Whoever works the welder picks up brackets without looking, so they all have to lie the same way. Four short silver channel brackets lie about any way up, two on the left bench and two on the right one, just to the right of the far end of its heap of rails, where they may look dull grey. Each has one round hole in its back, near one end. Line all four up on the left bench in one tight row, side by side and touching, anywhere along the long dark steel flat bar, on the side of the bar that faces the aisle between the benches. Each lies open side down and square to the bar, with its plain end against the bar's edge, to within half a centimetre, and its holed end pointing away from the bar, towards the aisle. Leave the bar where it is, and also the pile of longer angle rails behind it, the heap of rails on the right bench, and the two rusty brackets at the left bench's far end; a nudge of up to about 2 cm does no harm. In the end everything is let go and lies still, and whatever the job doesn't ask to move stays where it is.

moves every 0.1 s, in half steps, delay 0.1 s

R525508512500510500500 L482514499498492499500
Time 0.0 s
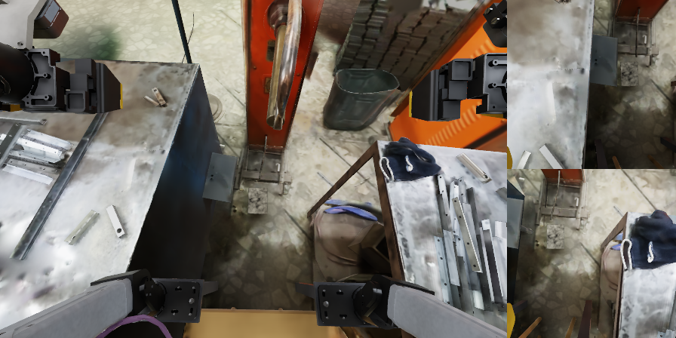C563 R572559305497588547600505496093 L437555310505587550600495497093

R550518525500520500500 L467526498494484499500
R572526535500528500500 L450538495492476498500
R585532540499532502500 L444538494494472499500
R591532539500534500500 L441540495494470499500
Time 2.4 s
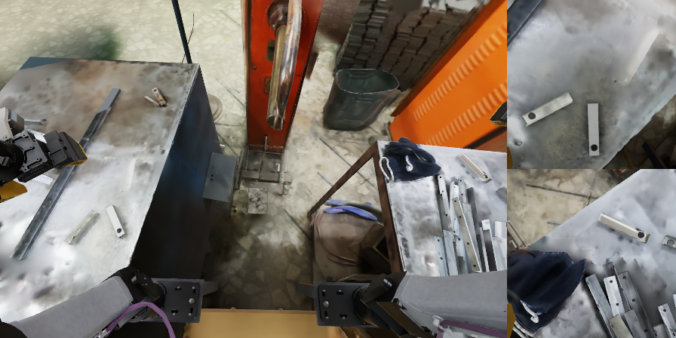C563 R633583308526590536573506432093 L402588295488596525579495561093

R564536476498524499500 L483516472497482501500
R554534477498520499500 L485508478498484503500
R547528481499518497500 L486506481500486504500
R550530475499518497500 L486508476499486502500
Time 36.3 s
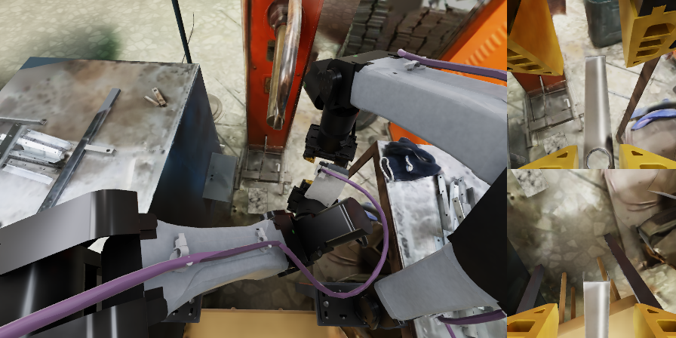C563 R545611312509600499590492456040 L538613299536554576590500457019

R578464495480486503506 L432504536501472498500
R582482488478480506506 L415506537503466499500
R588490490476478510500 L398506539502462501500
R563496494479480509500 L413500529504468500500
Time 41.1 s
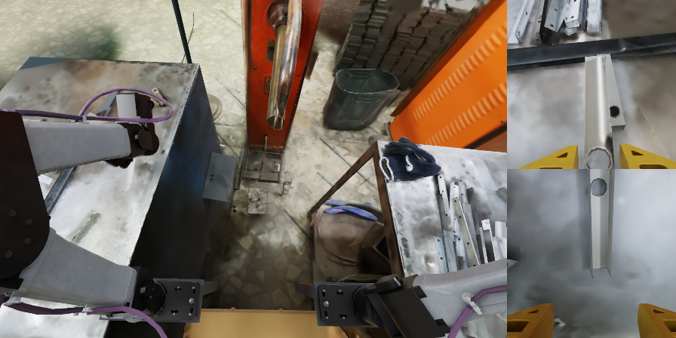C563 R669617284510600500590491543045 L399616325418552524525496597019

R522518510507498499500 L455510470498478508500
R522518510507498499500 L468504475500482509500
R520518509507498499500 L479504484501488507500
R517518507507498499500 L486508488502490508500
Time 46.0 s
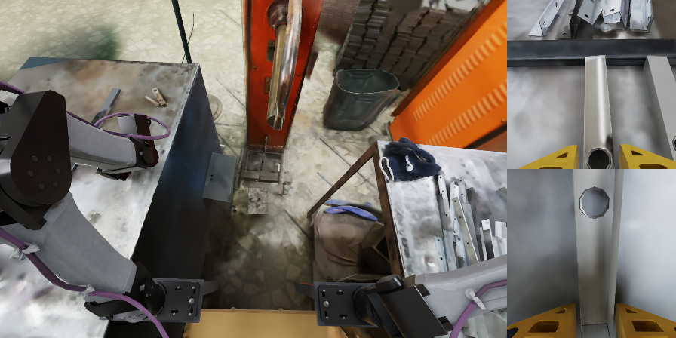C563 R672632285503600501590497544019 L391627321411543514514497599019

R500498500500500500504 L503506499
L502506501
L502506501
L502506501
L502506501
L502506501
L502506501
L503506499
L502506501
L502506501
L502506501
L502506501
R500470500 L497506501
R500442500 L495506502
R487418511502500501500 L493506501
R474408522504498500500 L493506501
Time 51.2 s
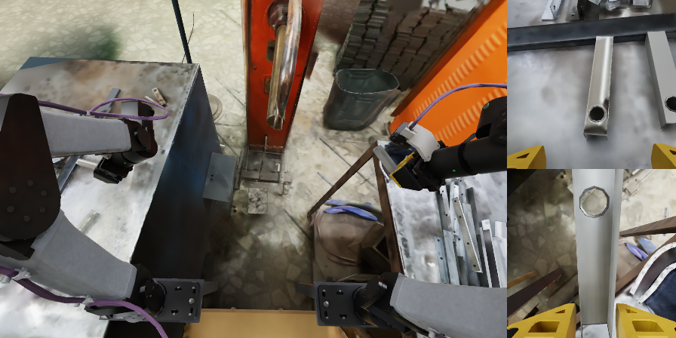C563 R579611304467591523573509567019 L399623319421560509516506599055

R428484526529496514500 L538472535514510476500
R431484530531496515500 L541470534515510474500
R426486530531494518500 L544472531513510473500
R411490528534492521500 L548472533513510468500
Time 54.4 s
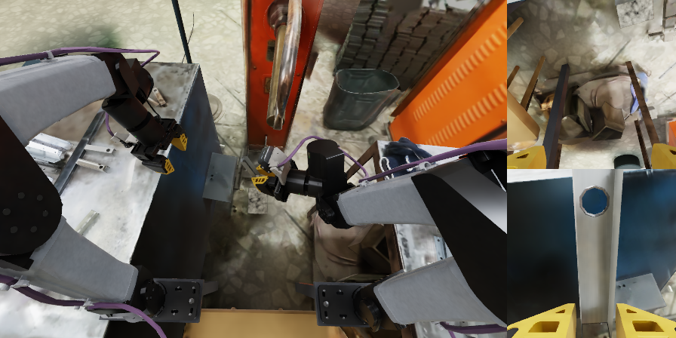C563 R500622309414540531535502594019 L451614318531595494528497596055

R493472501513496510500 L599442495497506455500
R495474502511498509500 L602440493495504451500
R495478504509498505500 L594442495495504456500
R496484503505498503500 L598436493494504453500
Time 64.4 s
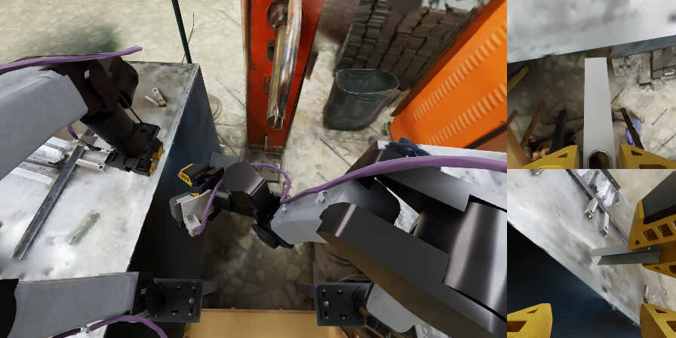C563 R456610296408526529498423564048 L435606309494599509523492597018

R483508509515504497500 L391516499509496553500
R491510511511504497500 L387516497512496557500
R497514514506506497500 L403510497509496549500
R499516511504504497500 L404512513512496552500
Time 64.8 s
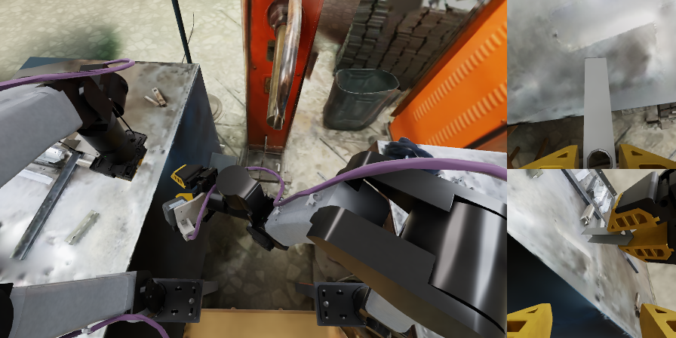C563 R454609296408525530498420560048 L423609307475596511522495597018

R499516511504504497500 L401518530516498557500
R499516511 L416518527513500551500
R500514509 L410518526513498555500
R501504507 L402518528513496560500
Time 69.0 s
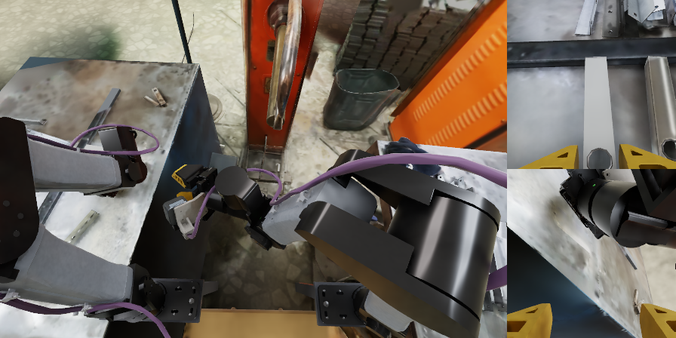C563 R454611298409525532498419558048 L390626308414549514515498599018

L496512507
L494512506504498497500
L494510506
L491510504
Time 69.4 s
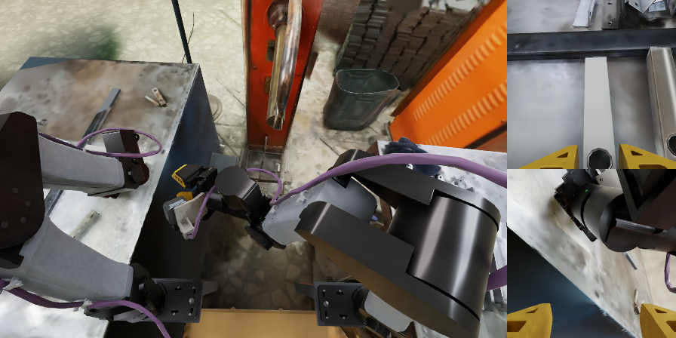C563 R454611298409525532498419558048 L390628308414549514515499599018

L489506508
L491506509
L493506508
L498504508
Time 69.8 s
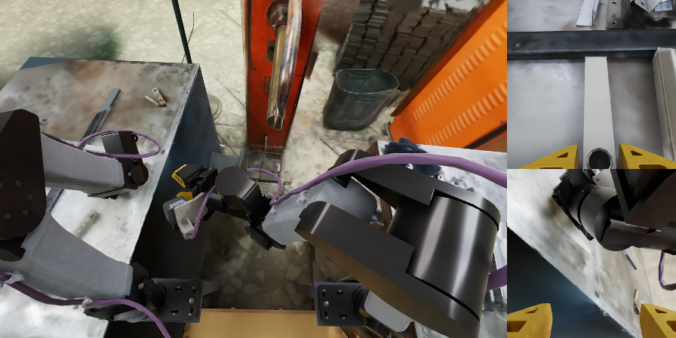C563 R454611298409525532498419558048 L389628308414548513514497599018

L499504506
L499504506
L499504506
L499504506
L499504506
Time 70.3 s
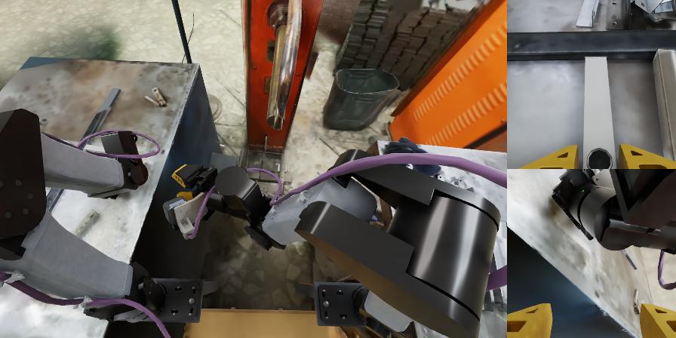C563 R454611298409525532498419558048 L388628308414548513514497599018

L501504507
L502504505
L503504506
L503504504
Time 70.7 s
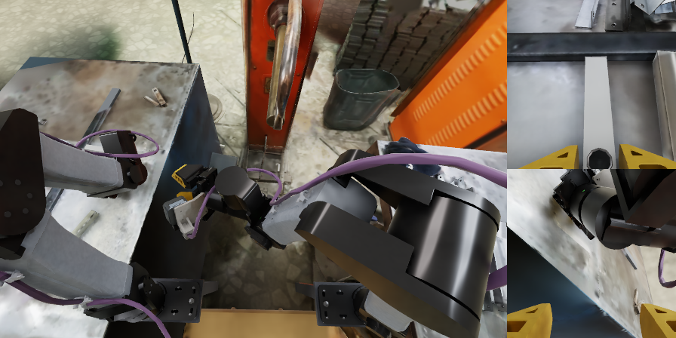C563 R454611298409525532498419558048 L388628309414549513514497599018

L503504504
L503504499
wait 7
L494502499
L486502501
L483502502
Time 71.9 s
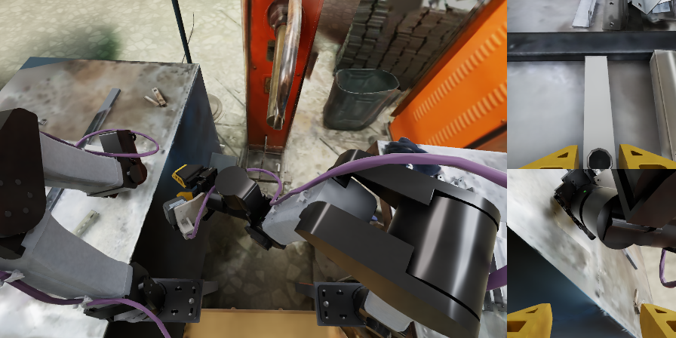C563 R454611298409525532498419558048 L388629309414549514514497599018

L480502503
L487500502
L492500502
L495500502500502500514
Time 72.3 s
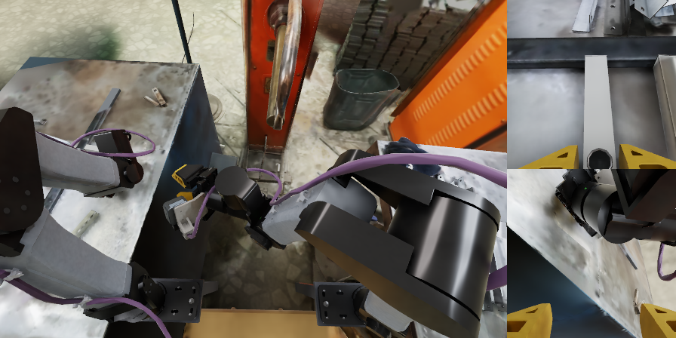C563 R454611298409525532498419558048 L386629309414549514514497599018

L495500502502500501514
L496498500501500503510
hold
hold
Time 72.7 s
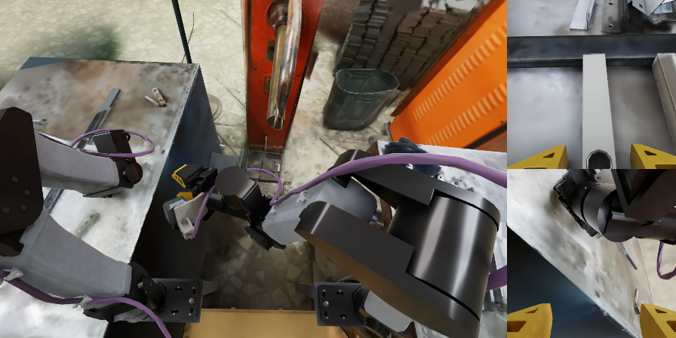C563 R454611298409525532498419558048 L386629310415550515515497599031

hold
L507496495
L517496494
L531490490
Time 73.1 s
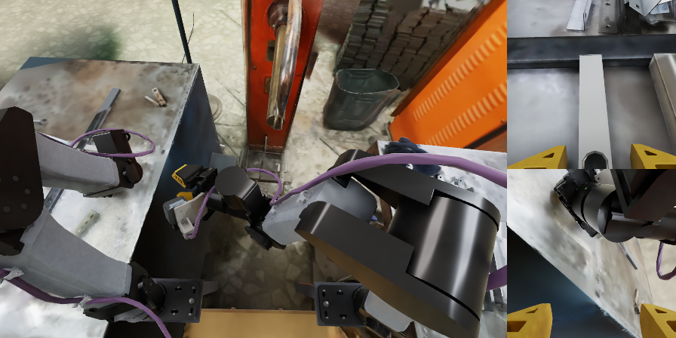C563 R454611298409525532498419558048 L386629310415550515516497599031

L542484487
L545454484
L538424482
L519418478488498500515
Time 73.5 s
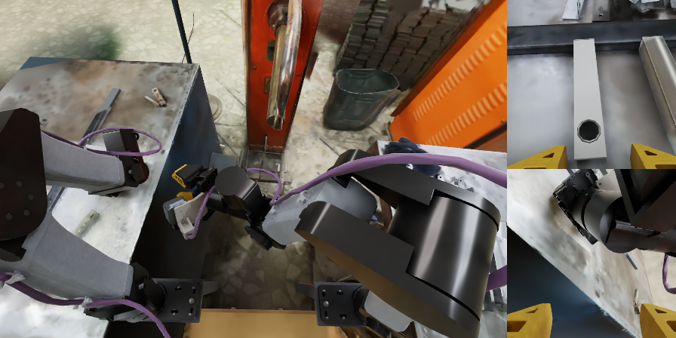C563 R454611298409525532498419558048 L392627310416552516518499598031

L504422481476504498515
L494444483464510494508
L491462479455516491500
L487472474451520489500
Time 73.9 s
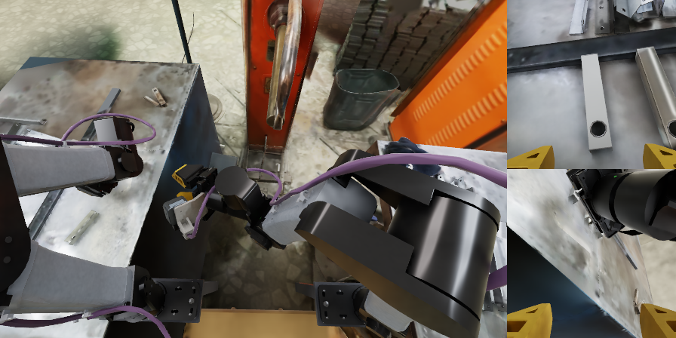C563 R454611298409525532498419558048 L392621308419558512522511597046

L486474476452524487500
L486470481455526486500
L485468482458528486500
L486466483459530487500
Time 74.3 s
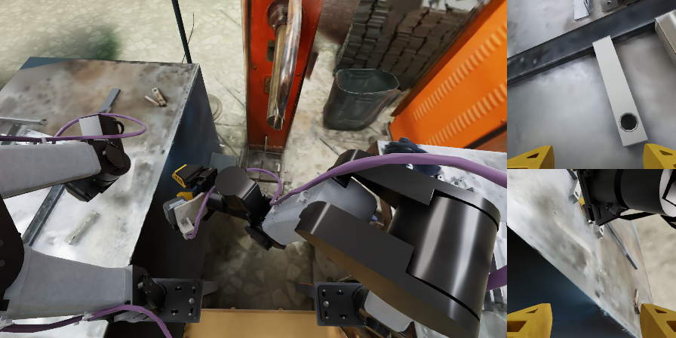C563 R454611298409525532498419558048 L390623305427568505536532588046

L487468482460532485500
L489468483461532483500
L489468483464534482500
L491466483464536482500
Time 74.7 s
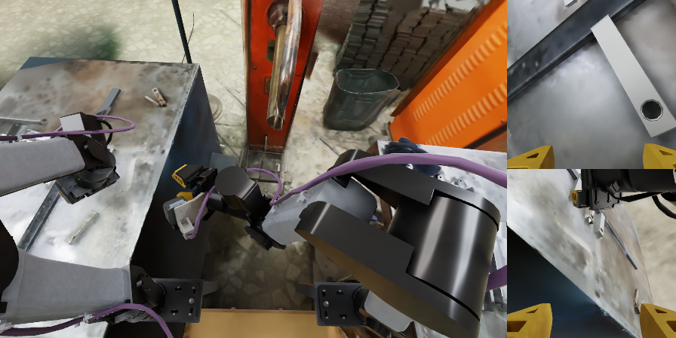C563 R454611298409525532498419558048 L388624302436577499553545573046

L493466480465536481500
L495466481468538480500
L496466479470540479500
L498464478471540477500
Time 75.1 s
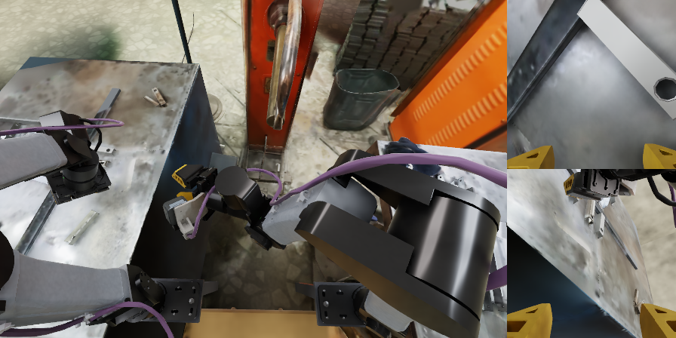C563 R454611298409525532498419558048 L388625298446584495570548553046

L500462479474542476500
L502460480477544476500
L504462477477544476500
L507460474480546475500
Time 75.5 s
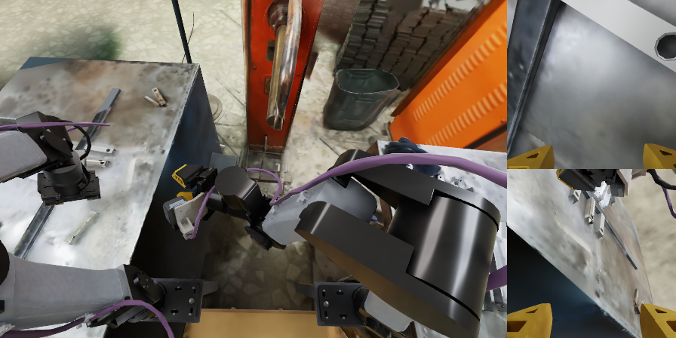C563 R454611298409525532498419558048 L388625294458591492585542531046

L506460476482546474500
L509458475485548473500
L511456476488548473500
L515454477490550472500
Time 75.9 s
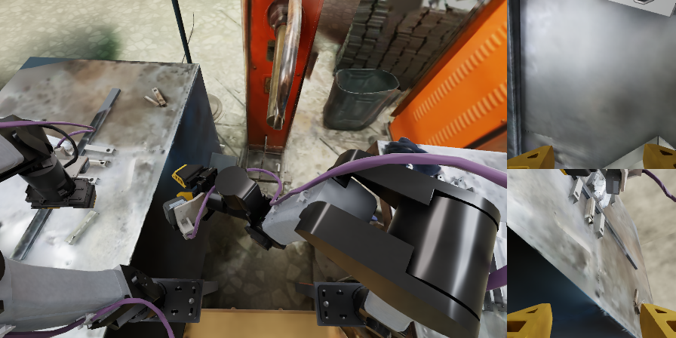C563 R454611298409525532498419558048 L389623290471595490595530509046

L518454476493552471500
L523454476496552470500
L525454475499552470500
L527452476502552471500
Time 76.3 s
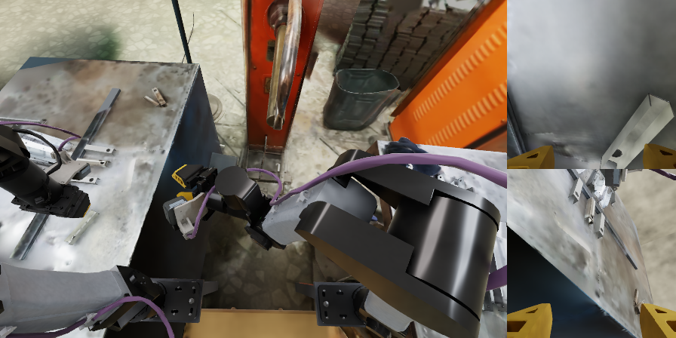C563 R454611298409525532498419558048 L390621286485598491598514485046

L529452477505552471500
L529456482507550474500
L528460483508546477500
L525472489509534484500
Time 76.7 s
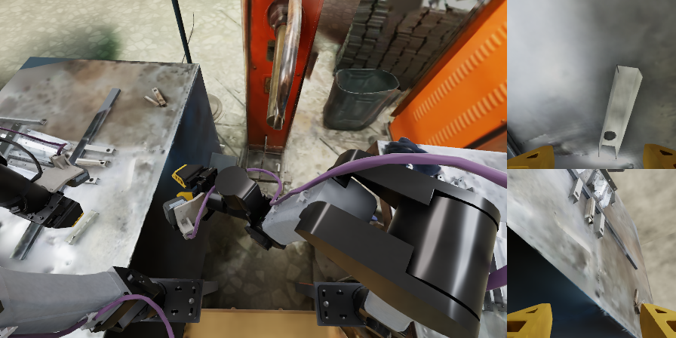C563 R454611298409525532498419558048 L393619282498600494593500464046

L520480493507522492500
L515486497505512496500
L514490496503506499500
L512496495
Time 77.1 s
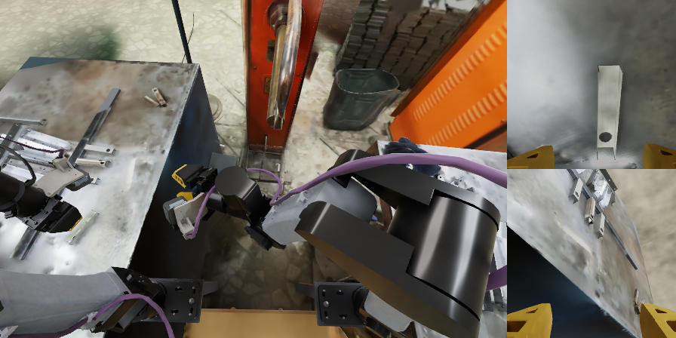C563 R454611298409525532498419558048 L394619282501600496590497456046

L513502493
L510502494
L508496498
L505492498
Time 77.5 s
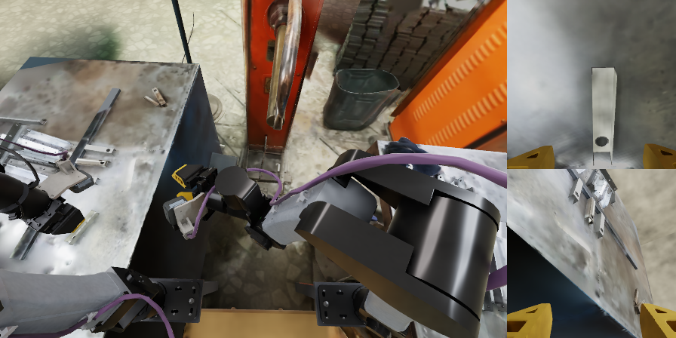C563 R454611298409525532498419558048 L394620281502600496589497455046

L506490497
L508490498
L508490498
L508490498
L506490497
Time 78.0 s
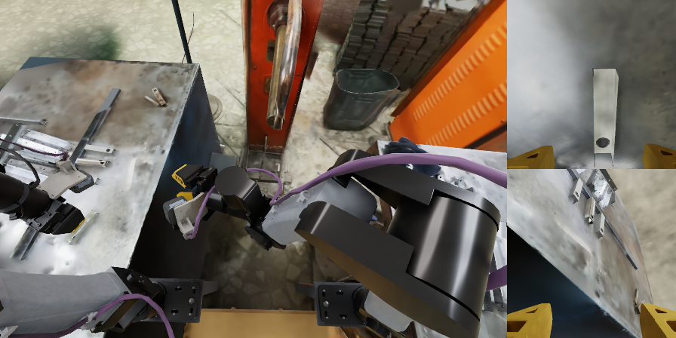C563 R454611298409525532498419558048 L395620281501600496589497455046

L505492498
L505496498
L506500497
L506500497
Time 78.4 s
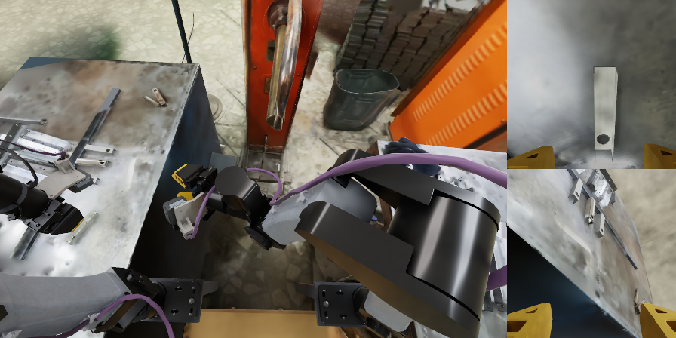C563 R454611298409525532498419558048 L395619281500600497589498455046

L504500497
L504500497
hold
hold
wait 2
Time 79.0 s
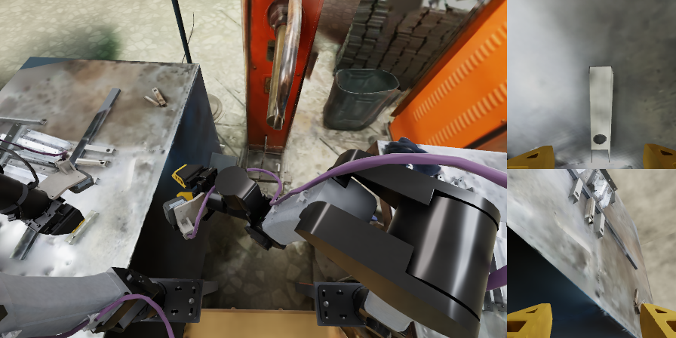C563 R454611298409525532498419558048 L395619281501600497589498455046

hold
L502514501501500498500
L503528502
L504540505
L497542510
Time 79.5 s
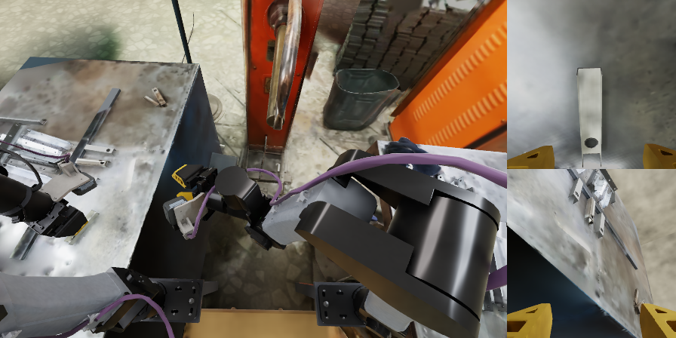C563 R454611298409525532498419558048 L397622279504600495589495455046

L490538515507500504500
L488536518507500504500
L486534517505500503500
L487534516
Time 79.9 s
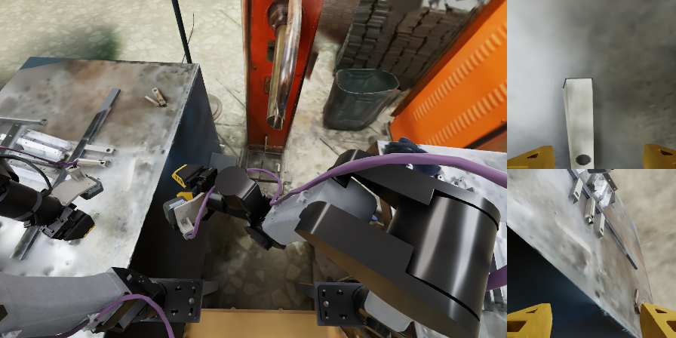C563 R454611298409525532498419558048 L398625280503600497589496455046

L488532514
L489532512
L489532512
L489532512
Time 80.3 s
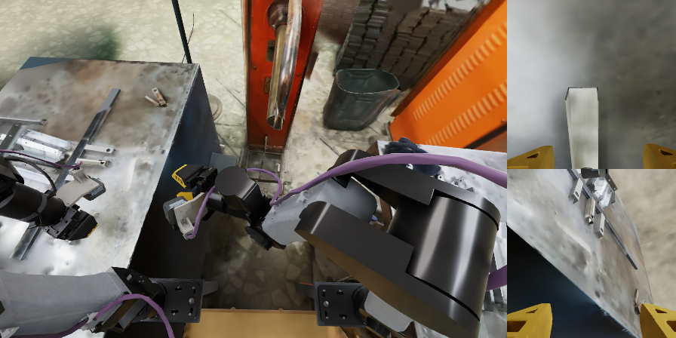C563 R454611298409525532498419558048 L397628280503600498589497455046

L490528510
L490522510
L491518511
L492516510
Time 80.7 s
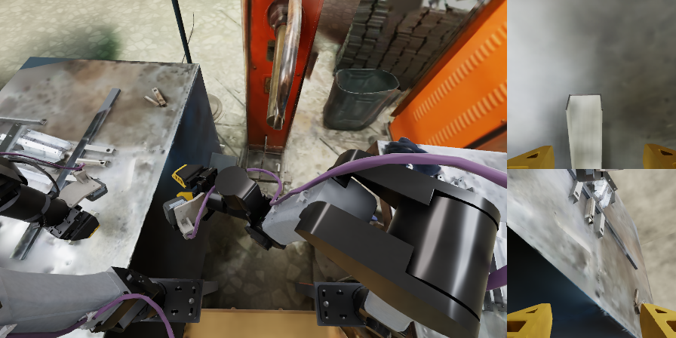C563 R454611298409525532498419558048 L397629280502600498589497455046

L492516510500500500494
L493514508500500500494
L496508507502500501488
L497502505501500503488
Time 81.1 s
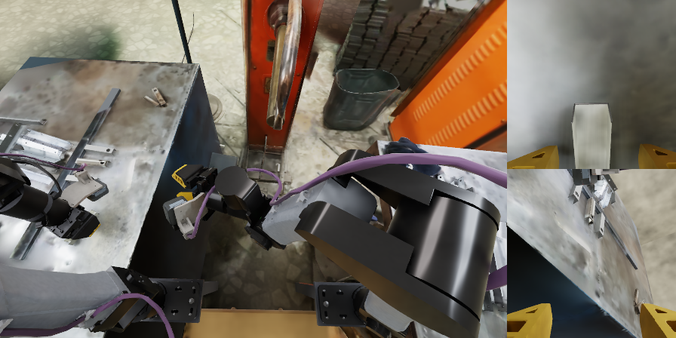C563 R454611298409525532498419558048 L396631281503600498590497456037

L499500502502500501488
L502500501500500500488
L501500498500500500488
L501498498500500500488
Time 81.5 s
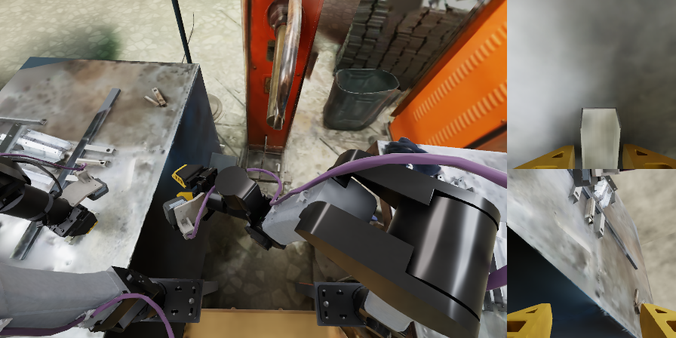C563 R454611298409525532498419558048 L396632282502600498590498456019

L501500498500500500490
L501500498500500500494
L501498498500500500494
L501500498500500500494
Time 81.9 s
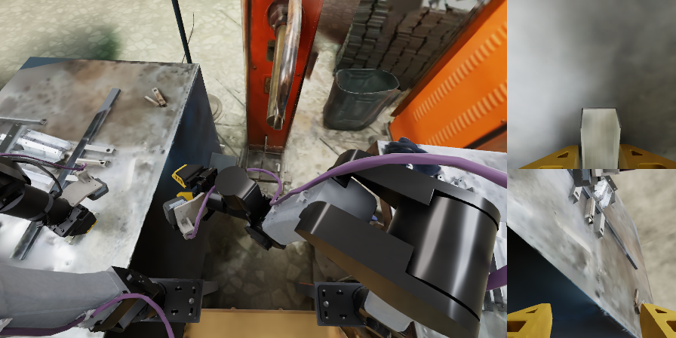C563 R454611298409525532498419558048 L396632282502600498590498456018

L501500498500500500504
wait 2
L501476498
L501452498
L503424499
L499396502
L494408506
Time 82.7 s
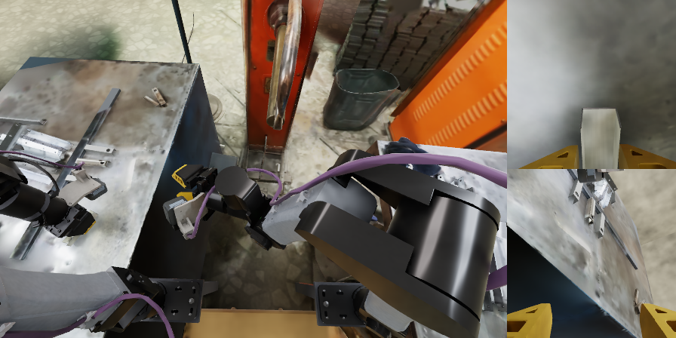C563 R454611298409525532498419558048 L396626281502600498590497456018

R475494504509498500508 L500438500500454500500
R447488509519496499508 L507468495498408495500
R418480512528494499505 L506478494498386495500
R403472515536494502500 L500478500501382498500
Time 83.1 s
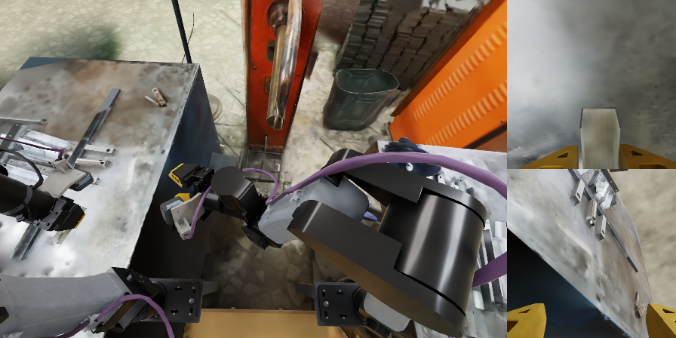C563 R448611298408524531496416555055 L396620281503600499599497484018

R403472515538496501500 L495478504500384500500
R406478512539498499500 L493478505502386501500
R408482508539498499500 L493478505502388501500
R408480506539498499500 L492478507501390503500
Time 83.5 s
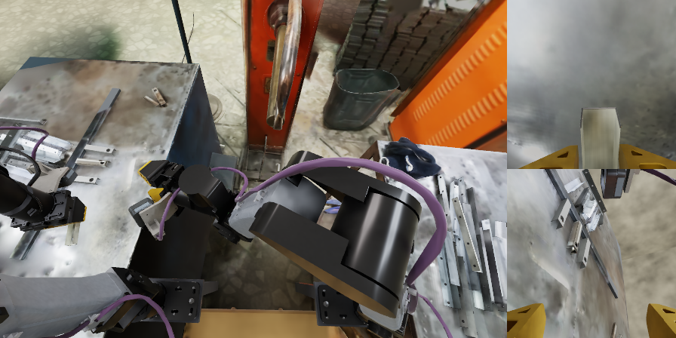C563 R433608298406517530496408540055 L396620282504600500593496537018

R435486505530500499500 L492478507501418503500
R435486502530502499500 L490478506503416504500
R429486500532502500500 L489478508503408504500
R414484498534502501500 L489478508503400504500
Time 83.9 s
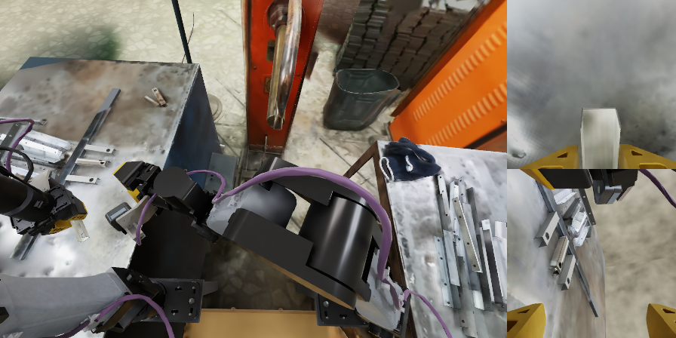C563 R422606298406512530496404526055 L395620282504600501569496573018

R413486493532500500500 L475468532501420503500
R416488495530502499500 L462458557498444503500
R434490500526504498500 L456456563498466503500
R445496508519504499500 L460462564496476500500
